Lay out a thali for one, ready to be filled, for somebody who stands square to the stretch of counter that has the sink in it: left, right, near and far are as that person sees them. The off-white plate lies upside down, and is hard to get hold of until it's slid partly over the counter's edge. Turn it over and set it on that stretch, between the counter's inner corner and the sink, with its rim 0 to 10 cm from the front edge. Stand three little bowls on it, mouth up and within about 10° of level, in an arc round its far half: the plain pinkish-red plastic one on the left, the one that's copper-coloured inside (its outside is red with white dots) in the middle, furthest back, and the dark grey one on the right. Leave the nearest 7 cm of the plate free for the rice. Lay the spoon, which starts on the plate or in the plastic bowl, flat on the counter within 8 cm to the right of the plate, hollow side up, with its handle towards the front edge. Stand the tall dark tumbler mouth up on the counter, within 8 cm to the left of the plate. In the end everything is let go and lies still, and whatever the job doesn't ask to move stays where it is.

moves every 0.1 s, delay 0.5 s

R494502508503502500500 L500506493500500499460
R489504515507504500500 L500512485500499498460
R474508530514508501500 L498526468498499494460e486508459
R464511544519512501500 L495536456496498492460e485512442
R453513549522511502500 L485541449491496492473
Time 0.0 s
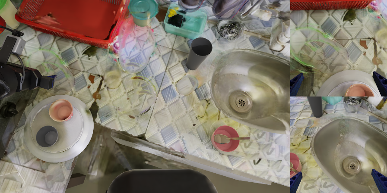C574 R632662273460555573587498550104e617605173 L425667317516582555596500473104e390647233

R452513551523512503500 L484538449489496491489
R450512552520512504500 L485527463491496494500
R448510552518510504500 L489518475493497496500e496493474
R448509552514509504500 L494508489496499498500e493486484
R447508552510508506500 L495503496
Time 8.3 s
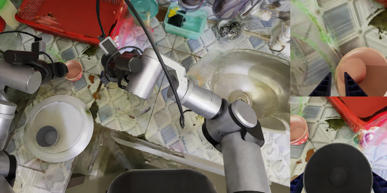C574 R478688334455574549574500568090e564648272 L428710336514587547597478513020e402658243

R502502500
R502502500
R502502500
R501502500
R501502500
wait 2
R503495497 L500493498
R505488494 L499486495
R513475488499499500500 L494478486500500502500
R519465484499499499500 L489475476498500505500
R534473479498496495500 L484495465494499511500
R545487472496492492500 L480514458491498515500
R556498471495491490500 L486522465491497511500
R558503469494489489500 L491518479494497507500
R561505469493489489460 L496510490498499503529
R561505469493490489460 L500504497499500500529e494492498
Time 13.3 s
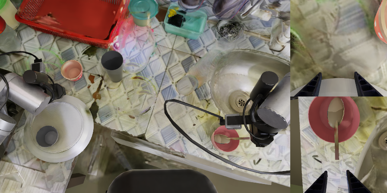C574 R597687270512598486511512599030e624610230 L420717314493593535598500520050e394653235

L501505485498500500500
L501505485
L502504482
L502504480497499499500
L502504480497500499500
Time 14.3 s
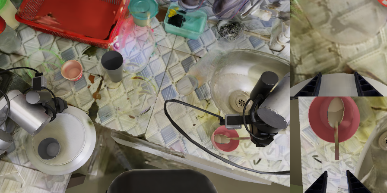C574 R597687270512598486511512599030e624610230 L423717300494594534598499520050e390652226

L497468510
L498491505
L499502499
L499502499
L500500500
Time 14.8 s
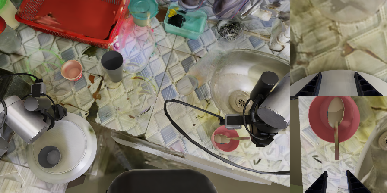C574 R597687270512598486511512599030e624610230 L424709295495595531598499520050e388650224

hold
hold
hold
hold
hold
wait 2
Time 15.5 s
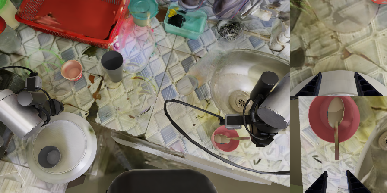C574 R597687270512598486511512599030e624611230 L423707297494594533598499520050e387647226

R501507499
R501514498501499499500
R503527495
R504537493501499499500
R504533492
R502526494
R501515498
R499507498
R500502500501501500470
R500502500501501500470
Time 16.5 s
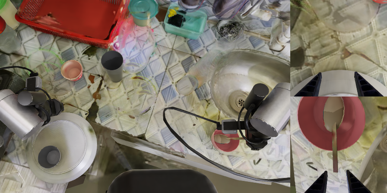C574 R599700268514598489510510599030e625613229 L423707297494594533598499520050e388647226

R500501500500500500484
R500501501500500500493
R500501500500500500493
R500500500500500500493
R500493500 L499499495500502499480
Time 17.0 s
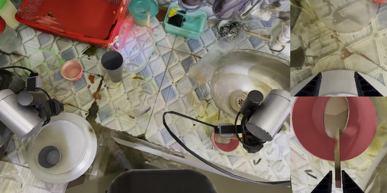C574 R599704268513598489510510599007e625615229 L423707297494594533598499520050e387647226

R500486501 L498498491501503497480
R498471505501502500493 L495494482501506495489
R495460506502503501493 L493493474501509493500
R482465515506512502493 L490491470502509493500
R470475522508521503493 L490491468502509493500
R462488526510526506493 L491490468503509493500
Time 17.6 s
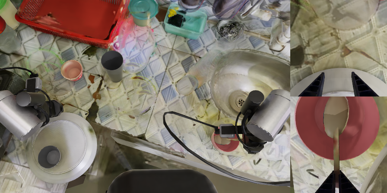C574 R599702267513598488510511599007e625614229 L423707295497594533598497518032e386645221

R461495527511530506493 L491489468503509494500
R465501524510532505493 L491488469504508495500
R469504523509532505493 L491487470505508495500
R475509519508532505493 L491487469505509496500
R479512517508532504493 L490487470505509497500
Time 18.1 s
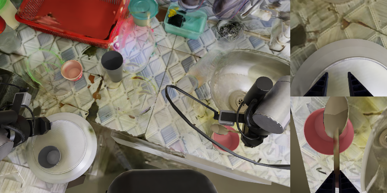C574 R588688273506600495539503592007e623612232 L420703279517593534599483498031e383641199

R483514514508532504493 L491486470505508497500
R484516513508531504493 L491485470505508498500
R489519511507532503493 L491487474505507499500
R491522509507532502493 L492489477505506499500
R493522507506531502493e494525509 L494493486503504500500
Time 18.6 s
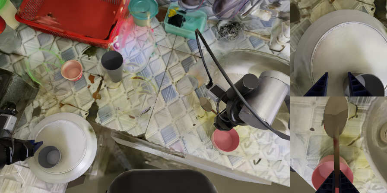C574 R573691284499599511586495551007e621619239 L417696262532587537594475478031e391646177

R493522506506529502493e493527508 L496496494
R495515505505521501493 L499498498
R497510502502512501493
R499505501501506501493 Le499494497
Le499494497
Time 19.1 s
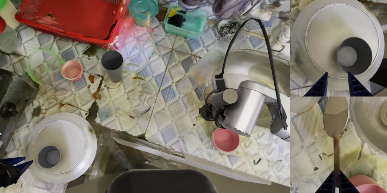C574 R568702290505597525600497491007e619626243 L414691250539583539590475464031e399648165

hold
hold
hold
R497504497 L503505504
R496509493 L505511507
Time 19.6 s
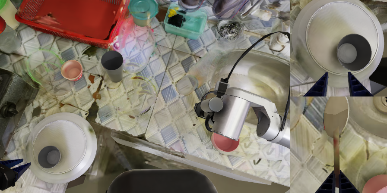C574 R567706292509596528595500469007e617633245 L414690249539583539590475464031e400648163

R494516488 L512522511
R493521486500499500493 L517531516
R495517489 L517528513
R498511495 L514521510
R499505499500499500519 L508512506
R499503499499500500519 L504505502
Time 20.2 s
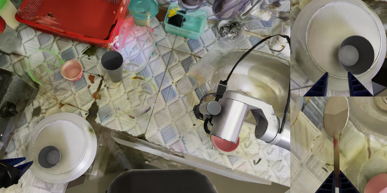C574 R566710290510595528595500468007e617634245 L415695252538584540590476464031e399649164

R500501500500500500514 L501502501500500499470
L501501501500500499470
L501501501500500500484
hold
hold
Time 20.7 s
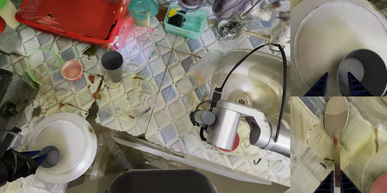C574 R564715287509596528595500469023e617638244 L421705257539584539590476463031e399653167

hold
hold
R500493500 L500494501
R499486500 L500487501
R488476507503493499500 L501478508499500501496
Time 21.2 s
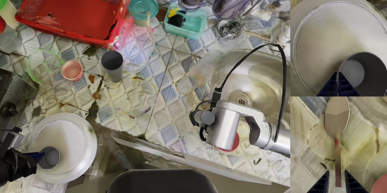C574 R564715287509595528595500469024e616637245 L421705257539583539590475463004e398652169

R478471512506487499500 L503474515498500503497
R460477518510478499500 L507481529497500505497
R449485522512471498500 L511490539495500506497
R443490521512468497500 L512490543496501505497
R443491522513468497500 L510487544497501504497
R444492517514469498511 L508483544498500502497
R447494514515470498511 L506480543
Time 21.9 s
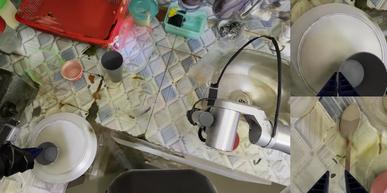C574 R556705291505593537599500487024e613636249 L422695263536586536591477465004e391646179

R453499501517471500506 L504476541e500476541
R458503491520472502500 L503473540501499499497e503480537
R463508480520473502500 L503470539503499498497
R465510478519474503500 L502469539504499498497
R467512475520474503500 L502467537504499496497
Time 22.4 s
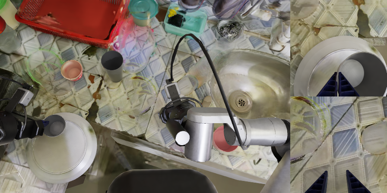C574 R527700301481580556589490544034e604642257 L427688286531590531592480465004e381632206

R470513475521475502500e512527467 L501465535504499496497
R474518469523478501500e508533461 L502468531504499496497
R477519466525481501500 L502472528504500496497
R475522460526481501500 L501483517503500497497
R479520465525483501500 L500492508
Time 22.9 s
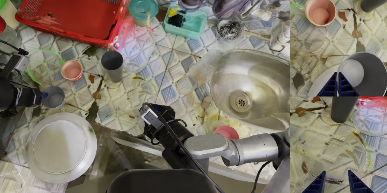C574 R505700295444551566559469574035e606652249 L429673305534587535591478465004e383624223

R487517475516489500500e495520472 L500498503
R486517477517490498500e491519478
R488510486514493499500
R485513481517491498500
R475512474528488497500
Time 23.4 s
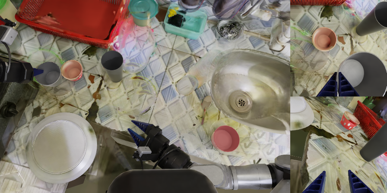C574 R492706278420518557534436569035e608666233 L429661316539583540590475464004e386624232

R470516471531488494500
R470515473531489493500
R470513475532490494500
R476511480525492495500e475513503
R482509485519494496500e482509501
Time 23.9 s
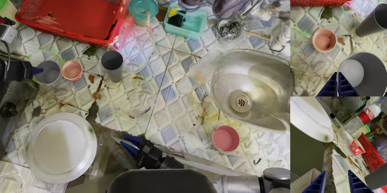C574 R483711266410501544522414546035e601674227 L429661316539583540590475464004e386624233

R491505495510497498500
R497502500
hold
hold
hold
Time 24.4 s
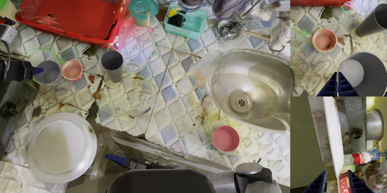C574 R469716253404491526509400500035e589682230 L429661316539583540590475464004e386624233

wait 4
R495498502501500505500
R490497503503500509500
R481498505504500511500
R475498508504501512500
R477498507503501507500
R484501506
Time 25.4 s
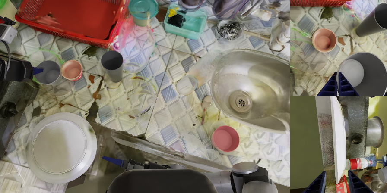C574 R468716253404488525512401498035e584684230 L429661316539583540590475464004e386624233

R493500504500500500465
R497499503500500500465
R500500502500500500479
R500501501500501500491
R500501501500501500491
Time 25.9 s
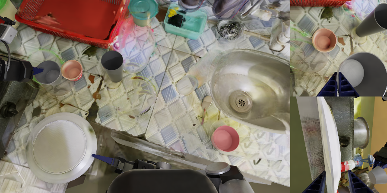C574 R458714255407472524527404493035e568688230 L429661316539583540590475464004e386624233

R500501501500500500491
hold
hold
hold
hold
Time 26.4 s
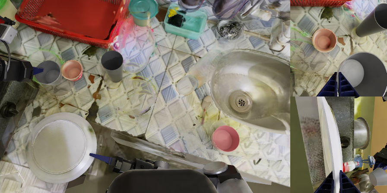C574 R457714255407471524528404493009e567688230 L429661316539583540590475464004e386624233

R500494501500501501491
R500487501501501502491
R501471501502500506491
R501460501502500509492
R508458504498500512494
R516462506494500514500
R531473511487499517500
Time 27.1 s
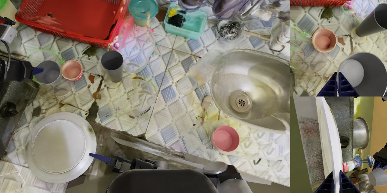C574 R456711255408470524529405492008e567688231 L429661316539583540590475464004e386624233

R541482513480497519500
R547491514477497519496
R548490514476497520496e522499486
R548491514476497519496e525497485
R549491516476498519496
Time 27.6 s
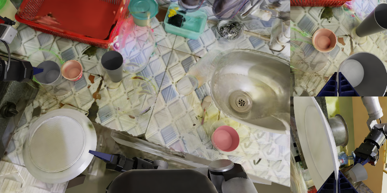C574 R463694259416453528550413502004e573687231 L429661316539583540590475464004e386624233

R547491515475498520496
R544492514475497519496
R541493512474497517496
R539494512474497516496
R537495510473497517496
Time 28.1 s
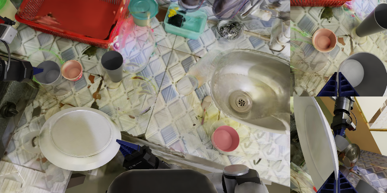C574 R488691268432445548573445540004e584684228 L429661316539583540590475464004e386624233

R537496511473497517496e534477486
R535496510473497516496e534473486
R537495513473498515496
R531496511473499515496
R527498509473499515496
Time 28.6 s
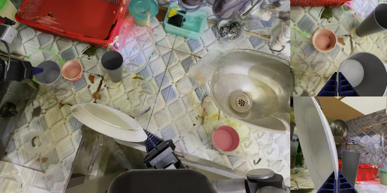C574 R510690276445456571580495560004e600676224 L429661316539583540590475464004e386624233

R523499508473499515496
R523500509473500513496
R520500508473500513496e520455494
R520499508474500514496e517452494
R517501507474502514496
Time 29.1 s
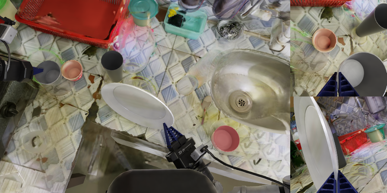C574 R527691282450484585572547551004e616659221 L429661316539583540590475464004e386624233

R512504507474503512496
R506504506474503513496
R504505506474505512496
R503506505475505511496
R501505504476504512496
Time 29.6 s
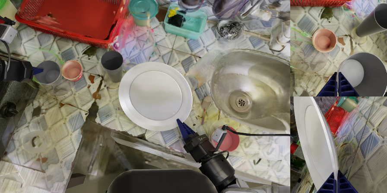C574 R539696286452520585557581514004e626637221 L429661316539583540590475464004e386624233

R502503505484503508496
R502501505491502504496
R500499502496501502496
R500497503
R500497502
